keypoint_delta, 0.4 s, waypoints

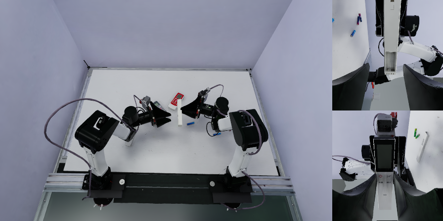R 84 798 479, -95 0 31, 0 100 -1, 27. L 8 805 440, 93 2 36, 1 -100 2, 54. Camera 962, 0 86 51, 100 0 0

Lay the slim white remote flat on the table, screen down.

R500500501500527498500474499 L505495503500490498502499500
